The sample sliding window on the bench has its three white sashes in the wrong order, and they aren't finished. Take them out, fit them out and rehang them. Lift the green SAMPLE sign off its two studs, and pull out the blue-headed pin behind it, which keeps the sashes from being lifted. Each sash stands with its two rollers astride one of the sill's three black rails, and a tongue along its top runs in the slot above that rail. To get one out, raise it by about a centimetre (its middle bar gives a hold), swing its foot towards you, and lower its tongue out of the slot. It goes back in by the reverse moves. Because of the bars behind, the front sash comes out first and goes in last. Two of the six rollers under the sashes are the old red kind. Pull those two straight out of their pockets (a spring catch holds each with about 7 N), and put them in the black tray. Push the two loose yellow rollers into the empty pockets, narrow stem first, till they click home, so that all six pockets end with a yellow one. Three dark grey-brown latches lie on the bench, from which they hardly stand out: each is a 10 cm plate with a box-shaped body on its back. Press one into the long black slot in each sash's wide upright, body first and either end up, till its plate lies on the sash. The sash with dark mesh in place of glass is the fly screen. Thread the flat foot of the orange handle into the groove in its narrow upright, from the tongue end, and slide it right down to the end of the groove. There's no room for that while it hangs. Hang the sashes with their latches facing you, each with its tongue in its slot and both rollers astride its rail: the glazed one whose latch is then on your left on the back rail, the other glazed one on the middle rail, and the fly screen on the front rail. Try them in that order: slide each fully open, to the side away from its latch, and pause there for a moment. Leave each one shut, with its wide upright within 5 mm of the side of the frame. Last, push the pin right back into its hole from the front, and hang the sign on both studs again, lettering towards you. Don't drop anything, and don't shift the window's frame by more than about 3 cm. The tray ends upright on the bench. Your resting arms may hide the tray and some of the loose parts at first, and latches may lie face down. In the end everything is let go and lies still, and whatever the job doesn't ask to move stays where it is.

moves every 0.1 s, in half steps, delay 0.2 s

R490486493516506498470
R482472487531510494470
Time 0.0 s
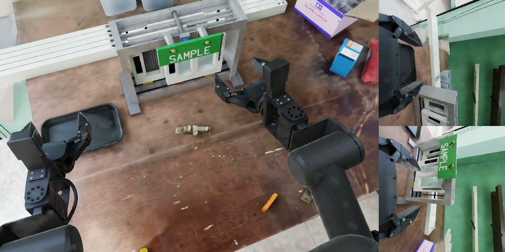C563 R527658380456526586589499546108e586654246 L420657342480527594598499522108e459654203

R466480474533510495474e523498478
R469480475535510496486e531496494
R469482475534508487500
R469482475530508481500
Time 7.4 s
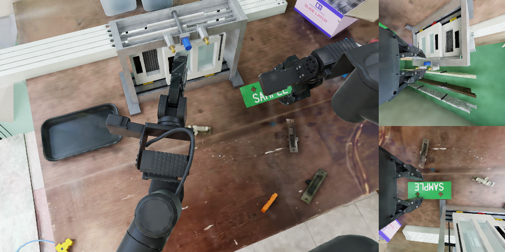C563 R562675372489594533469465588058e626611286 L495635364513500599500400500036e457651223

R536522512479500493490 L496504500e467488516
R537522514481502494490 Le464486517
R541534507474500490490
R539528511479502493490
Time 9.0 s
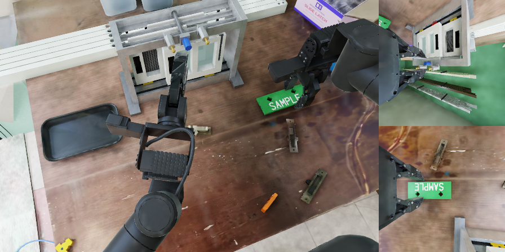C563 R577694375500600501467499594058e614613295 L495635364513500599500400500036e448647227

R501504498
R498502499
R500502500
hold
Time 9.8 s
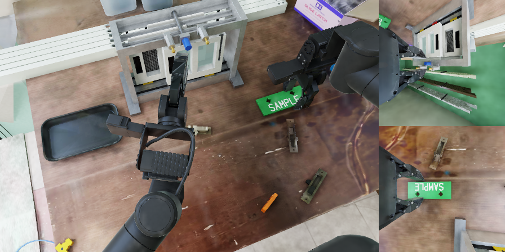C563 R577696374500600501466499594058e613614295 L495636365513500599500400500036e448646228

R499498502500500500509 L500496550
R496468500501502503500 L498498539
R494438499502504505500 L500496524
R495424502504504506500 L502498516e494486524
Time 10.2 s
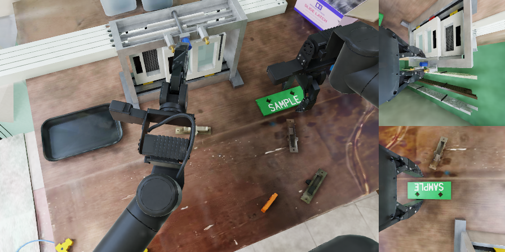C563 R577695374500600500467500594078e614613295 L496636373513500599500400500036e450644234

R481440498507512514500 L500498511501498498464e488484521
R463454494512520523500 L500498504500498500464
R458470490514522528517 L502502501499500502473
R461480489514522528517 L502502501499500502485
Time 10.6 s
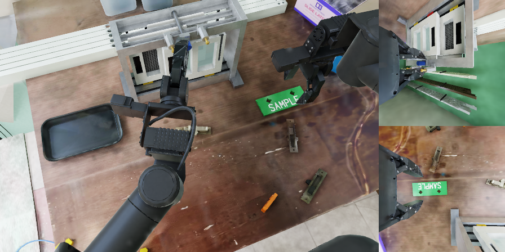C563 R573683374492600504473494596078e619611293 L496635376512500599499400500022e450642238

R464484488513522525514 L500502500500500500485
R460484487512522527506 L500500500500500500485e488490508
R460484487512522527500 L505500485e485494500
R462484487512522527500 L510500472
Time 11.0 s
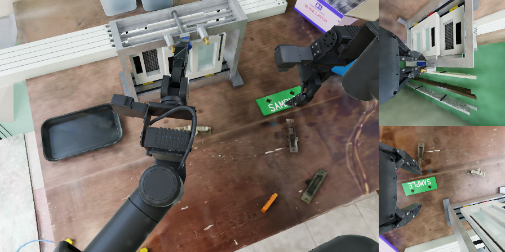C563 R564678373473595517492480598095e625613287 L496635376512500599499400500016e449642238

R462486487513520525500 L518500449
R463488486511518525500 L523500434
R473494488507514518500 L521502444
R474492490507514518500 L520502445
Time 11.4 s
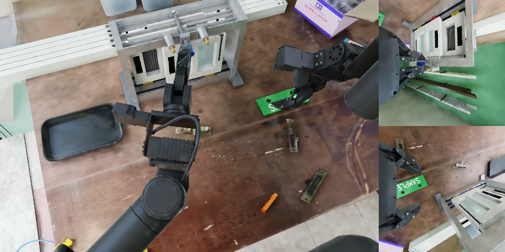C563 R556674371460586532511470595096e627618280 L498635369512501599500400501016e447643235

R467488492508518521500e495532467 L521500437
R472492490507514518500 L521502444
R472492490507514518500 L521502444
R468488492510516522500 L522500435
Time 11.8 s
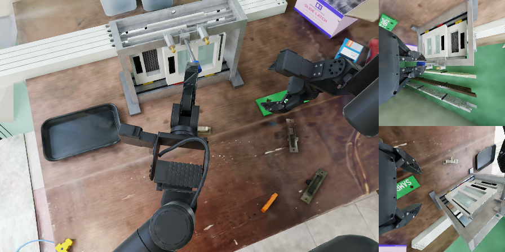C563 R550672370453578542526467591096e627624273 L501635358512500599500400500016e446645229

R472490490507512518500 L521502444
R474492489505514518500 L506512443496500505490
R470488493509516519500 L489520436492498512490
R469492491507514518500 L489520440492500512490
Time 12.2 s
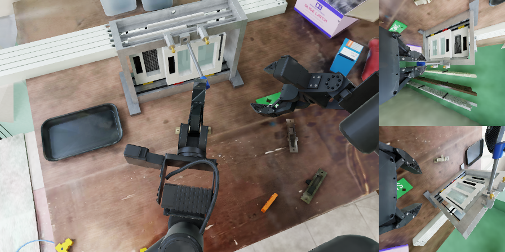C563 R544670369448568551539465585096e624631266 L505635347512501599501400500016e445647222

R471490491509514519500 L476526452490498517490
R468486492510518522500 L456532461487496525490
R472492490506514520500 L458528470488498521490
R471490491506514520500 L458524470488498521490
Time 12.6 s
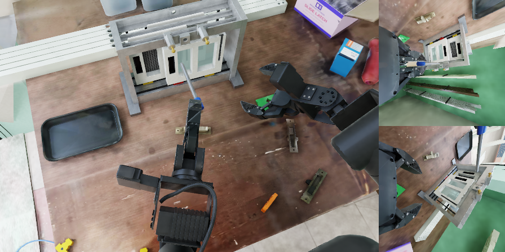C563 R538667368446557562553466578096e618639259 L500640336509509599513401507016e439646216

R472486494510516522500 L452528465487496525490e464484468
R472490490507512518500 L458524470490498522490e472488470
R472494490507514518500 L456528471488498521490
R467488492511518520500 L448530468487496525490
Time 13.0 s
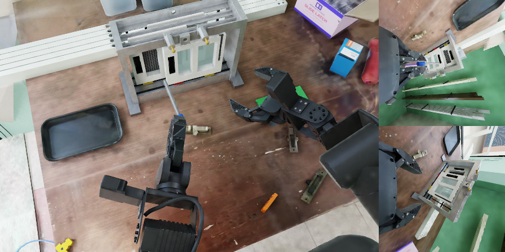C563 R533664367446545571565469570096e610646250 L492646330505519598530406516016e431643212

R466494487505512518500 L456524471488496521490
R468494488505512518500 L458524470488496521490
R469488495510516522500 L454528466487496525490
R468498488506512520500e483506479 L458526472490498522490
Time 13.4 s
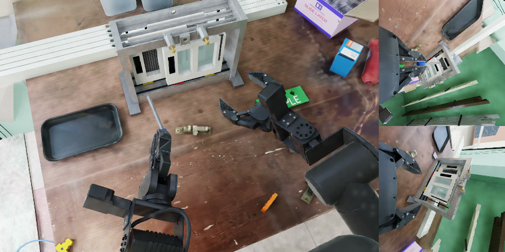C563 R527661366449534579575474560096e603650242 L482652324499528596544414526016e425639207

R472498490505514518500e492502488 L460526471490498522490
R468492492509516519500 L452530465487496525490
R465496489507512518500 L458526470489498519490
R468498488505512518500e486504496 L458526470488498521490
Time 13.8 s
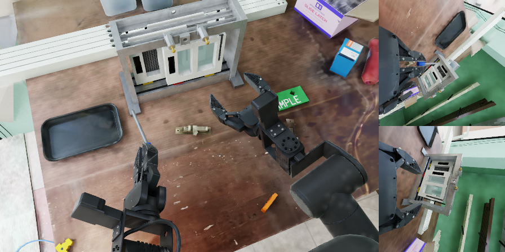C563 R522658366454520587585481549096e598651238 L473657318491535593557425534016e420635203

R468492492509516519500e489502506 L452530465486496527490e482480472
R467494492508510517500 L458526472488498521490e485484474
R465496491507512518500 L456526471489498519490
R467488492511516520500e471506511 L449530466487496525490
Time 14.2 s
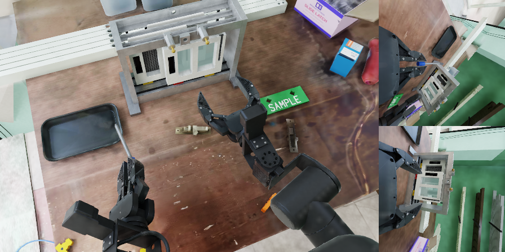C563 R516656364462509592592491539096e593653237 L464663311482541590568440541016e415630199

R465494491507512518500e487502525 L458526470488496521490
R479500497503504508500 L458528470487496520490
R494500499 L450532465485496524490
Re529494528 L458528470488498521490
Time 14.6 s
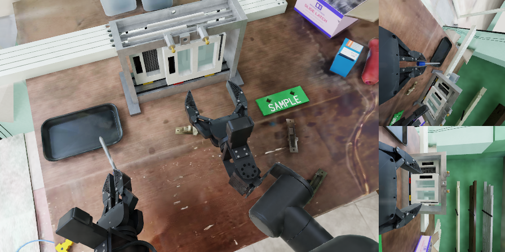C563 R511654363470500595595500530096e588654238 L456667306474544586575453546016e413627196

Re536492536 L458528470488498521490
R496496500 L450534465487496525490
R496500500 L457530470488496521490
L459530469487498520490
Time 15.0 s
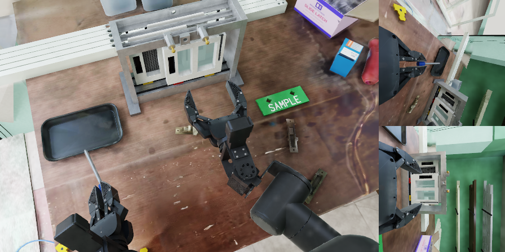C563 R511654363470499595595501530096e592653242 L446674300463546581581473552016e410623193

R504504502e527492532 L454532466487498525490e498494479
Re532490536 L455530469488496523490e503498479
R496498500 L472536479492496512490
L484536491496498505490
